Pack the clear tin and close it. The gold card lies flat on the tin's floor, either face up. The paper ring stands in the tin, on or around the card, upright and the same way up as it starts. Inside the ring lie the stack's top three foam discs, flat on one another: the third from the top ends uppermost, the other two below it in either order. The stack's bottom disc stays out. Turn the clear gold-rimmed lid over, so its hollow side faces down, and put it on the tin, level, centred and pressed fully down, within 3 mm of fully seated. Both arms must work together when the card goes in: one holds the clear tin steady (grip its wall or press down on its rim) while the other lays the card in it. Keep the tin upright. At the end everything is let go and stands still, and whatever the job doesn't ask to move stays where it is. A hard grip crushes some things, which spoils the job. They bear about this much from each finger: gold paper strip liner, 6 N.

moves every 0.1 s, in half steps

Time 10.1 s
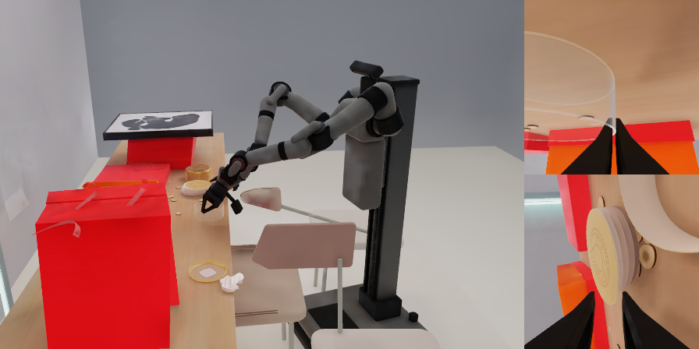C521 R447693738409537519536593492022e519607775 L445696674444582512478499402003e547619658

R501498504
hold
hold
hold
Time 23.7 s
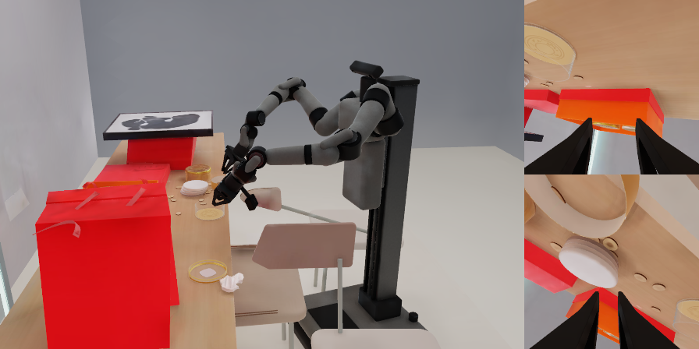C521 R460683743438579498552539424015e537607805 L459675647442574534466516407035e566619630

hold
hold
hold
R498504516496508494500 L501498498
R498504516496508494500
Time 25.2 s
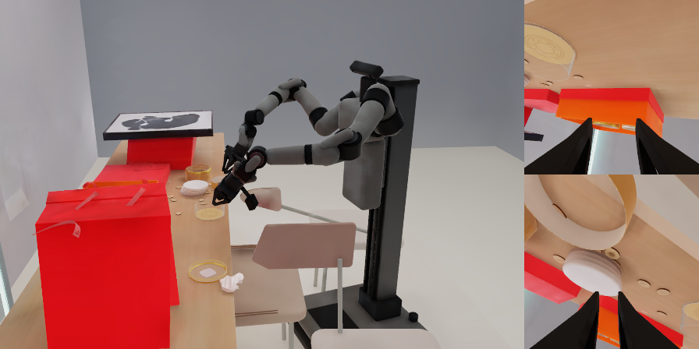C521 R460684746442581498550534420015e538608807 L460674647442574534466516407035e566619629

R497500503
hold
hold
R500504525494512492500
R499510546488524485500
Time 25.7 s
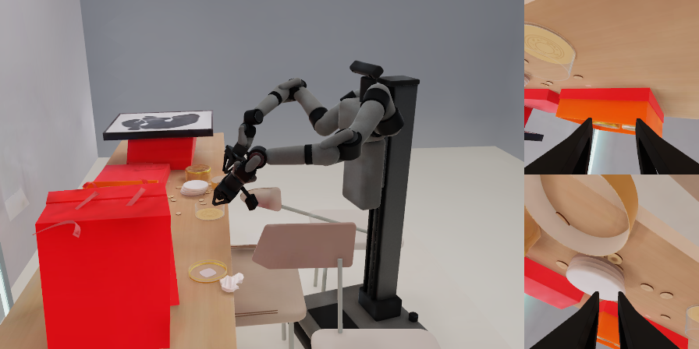C521 R461685749445584500546531417015e539609807 L460674647442574534466516407035e566619629

R497510558484528484500
R497508556484528484500
R496506554483528483500
R496506554484528486500
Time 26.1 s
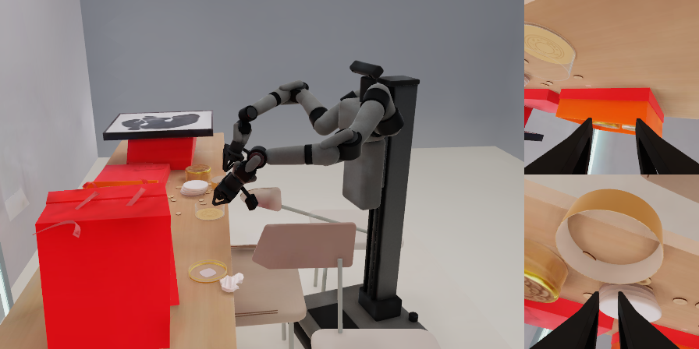C521 R460687761456590501531516406015e542612810 L460674647442574534466516407035e566619629

R498502531490516492500
R499504527492514493500
R499504532491516490500
R498506537491518490500
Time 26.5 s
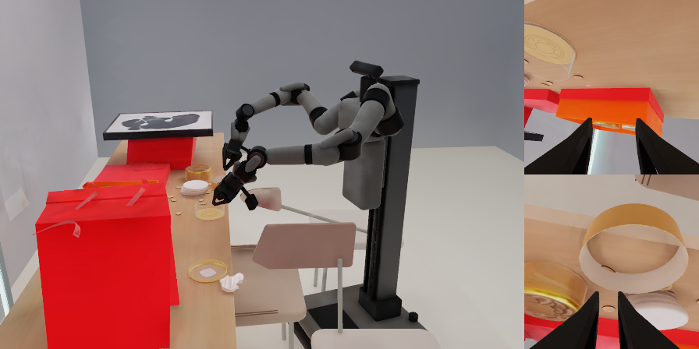C521 R460688768462593500521508402015e543614812 L460674647442574534466516407035e566619629

R498502518494510494500
R499500515495508496500
R498502516495508496500
R498504516496508494500
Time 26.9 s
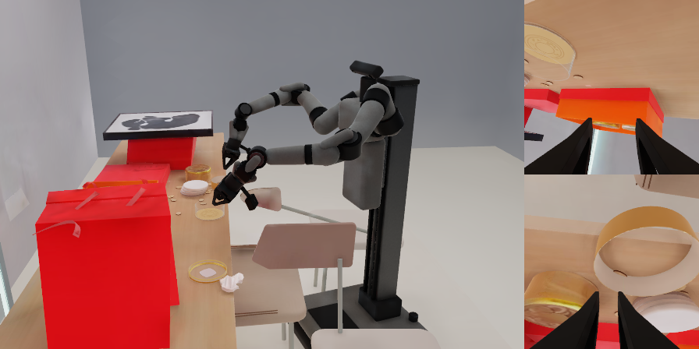C521 R460688772465594499514504401015e544615812 L460674647442574534466516407035e566619629

R499504515496508494500
R500502513495506496500
R500502513495506496500
R500500511493506495500
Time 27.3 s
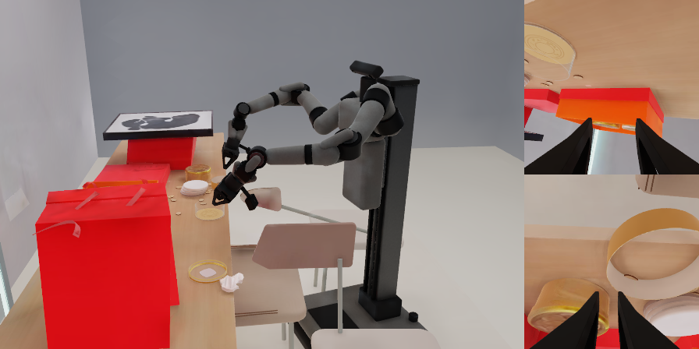C521 R460689775468595499509502400015e544615812 L460674647442574534466516407035e566619629

R500500506495504496500
hold
hold
R499500496
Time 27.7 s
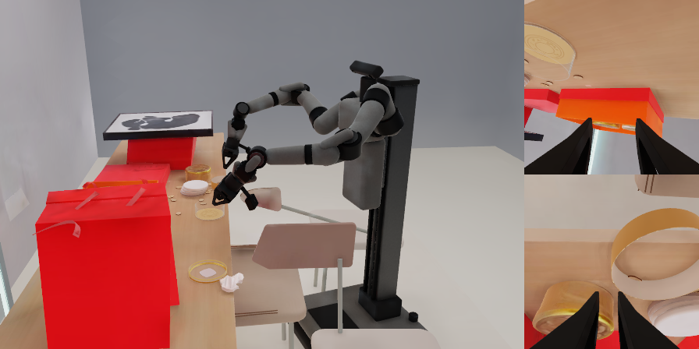C521 R460689775470595498508501400015e544615812 L460674647442574534466516407035e566619629

R499500496
hold
hold
hold
R496522501
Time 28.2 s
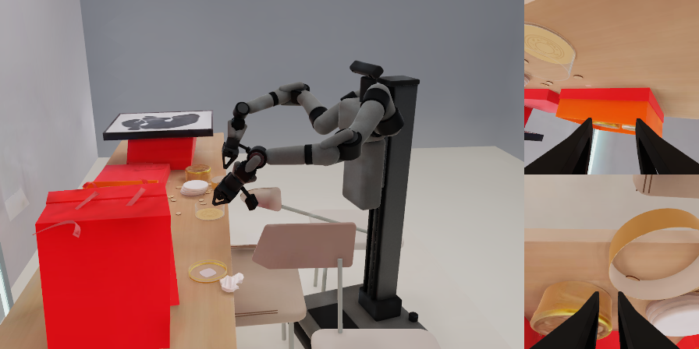C521 R459689775469595497508499400015e543614812 L460674647442574534466516407035e566619629

R489544500
R492552504
R496550505
R497530503
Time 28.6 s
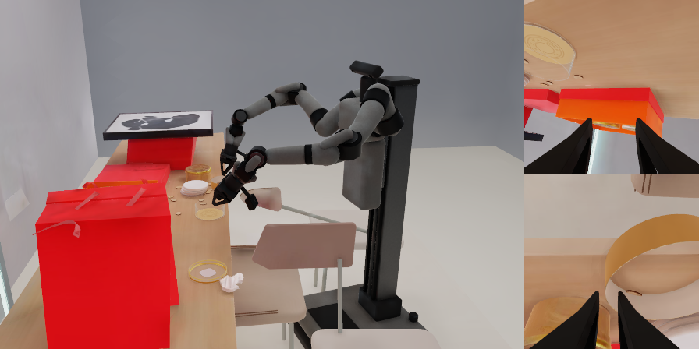C521 R458697774470595496508498400015e540614809 L460674647442574534466516407035e566619629

R497518503
R495508502501500503490
R496502505503500503490
Re499494497
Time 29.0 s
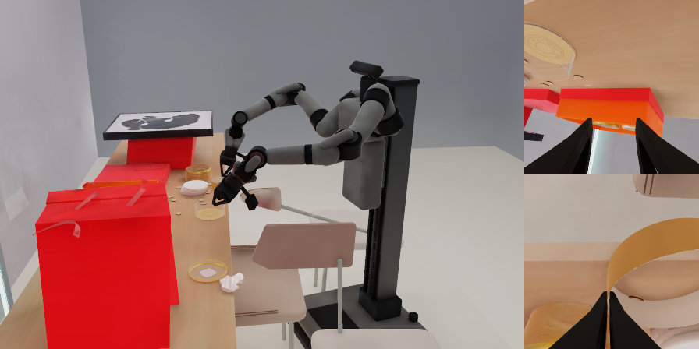C521 R457699775470595497507499400002e539614808 L460674647442574534466516407035e566619629

R497500503e497492497
hold
hold
hold
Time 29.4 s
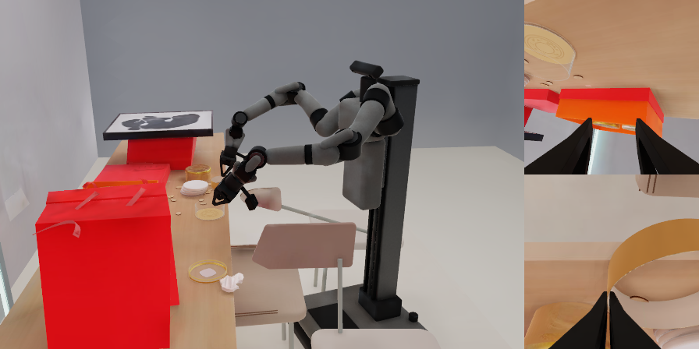C521 R457699775469595498507500400002e539613808 L460674647442574534466516407035e566619629

hold
R500498500
R500492500
R500470500
R500450500
